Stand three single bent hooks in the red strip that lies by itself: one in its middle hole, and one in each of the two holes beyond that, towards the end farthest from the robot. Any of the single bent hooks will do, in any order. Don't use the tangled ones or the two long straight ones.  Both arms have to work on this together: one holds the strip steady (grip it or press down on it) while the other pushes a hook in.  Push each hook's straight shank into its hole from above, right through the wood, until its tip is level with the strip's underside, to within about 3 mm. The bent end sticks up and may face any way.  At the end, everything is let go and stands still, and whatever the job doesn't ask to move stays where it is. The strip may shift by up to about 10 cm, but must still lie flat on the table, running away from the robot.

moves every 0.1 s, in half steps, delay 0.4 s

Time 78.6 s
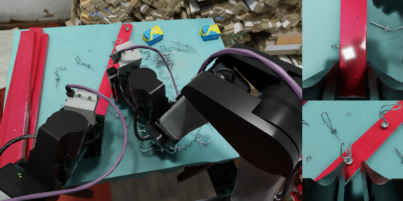C562 R484628336445524580583504555024 L472632298512563577599501483056

R499404460534490520500 L508480497
R492384467540490527500 L505462495
R484378481540492529500 L505444495
R479382487538492530500 L508436499
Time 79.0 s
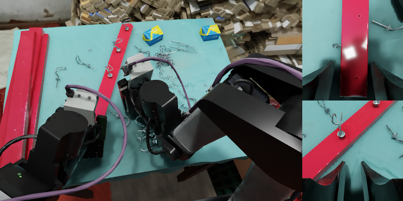C562 R492631327448530580584501555024 L472632298512563577599502483056

R477392494534492528500 L508444499
R477404494529490527500 L505460493
R475412496527490526500 L505474493
R475412494525490524500 L507474495
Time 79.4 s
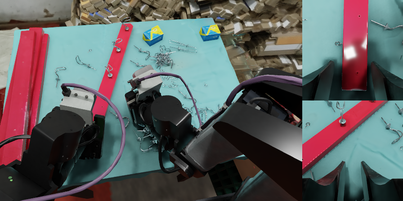C562 R496627322447524581583498555024 L472627297513562578599501483056

R473414495525490524500 L510470498
R474414493525490524500 L510464500
R474420493522490522500 L509462502
R476420490522490522500 L509462502
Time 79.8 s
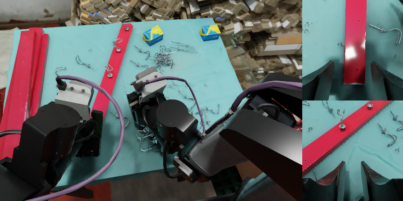C562 R497624321447519583584496555024 L471623296512563576599502483056

R474418493523490524500 L509466502
R475424494520490523500 L511470504
R473426497520490523500 L511476504
R471426497520490523500 L511478504
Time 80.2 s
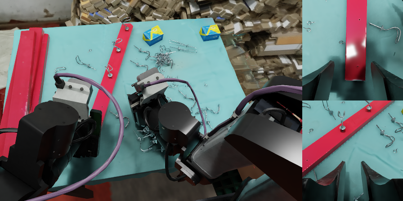C562 R497622320447517583584496554024 L471620295512564576599502483056

R471426497520490523500 L511478506506502497500
R471426497520488523500 L512476508506502497500
R473432499518490521500 L509478506506502497500
R480446500513492518500 L505486505
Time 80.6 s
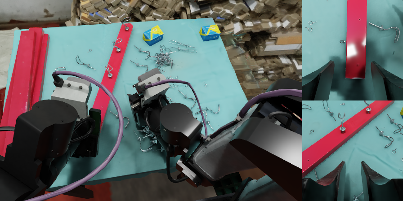C562 R497621320447517583584495554024 L471619295512564576599502483056

R484464499510492512500 L502496502
R487476498508494509500
R492486499503496506500
R496496501
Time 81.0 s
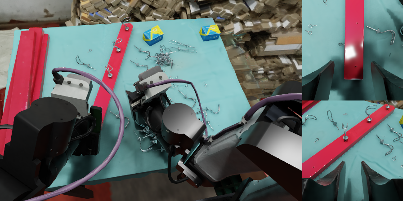C562 R496615320445508583583498556024 L472616296513562577598501483056

hold
hold
hold
hold
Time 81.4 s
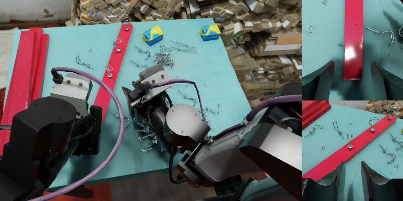C562 R494612320442504582582499558024 L472616296513562577598501482056

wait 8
R500504500
R500504500
hold
hold
hold
hold
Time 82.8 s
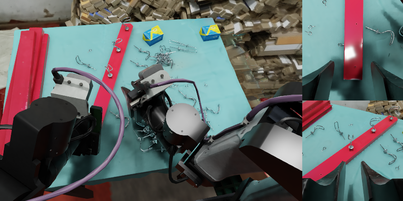C562 R494612320442504581581499558024 L472616296513562577598501482056

hold
hold
hold
hold
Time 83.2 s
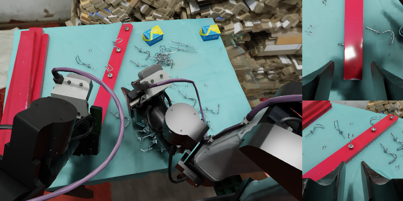C562 R494613320442504581581499558024 L472616296513562577598501482056

hold
hold
hold
hold
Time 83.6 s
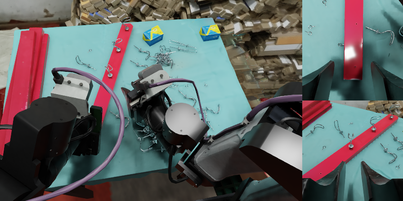C562 R494613320442504581581499558024 L472616296513562577598501482056

done
